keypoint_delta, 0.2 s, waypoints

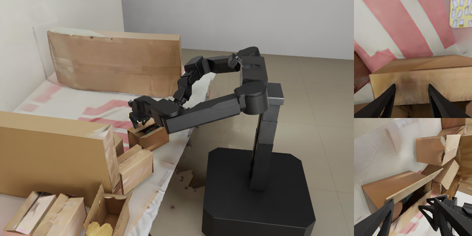R -45 1027 1498, -52 68 -52, -48 -73 -48, 62. L -209 1074 1501, -14 98 17, 79 0 62, 50. Camera 1220, 0 56 83, 100 0 0

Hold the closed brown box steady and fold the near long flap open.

R490496537497497501501505504 L513488485494499499501499505
